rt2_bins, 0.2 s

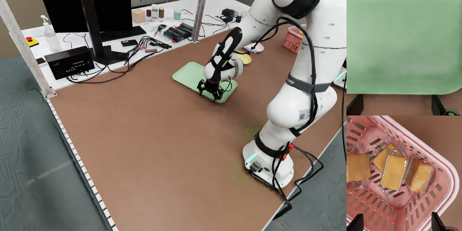R 423 -848 210, -3 6 -100, 46 -88 -7, 88. L 414 433 13, 1 0 -100, -97 -26 0, 89. Camera -44 1165 767, 47 -48 -75, -63 -77 10

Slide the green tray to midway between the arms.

0 128 128 128 128 128 128 1 127 114 128 128 128 136 0
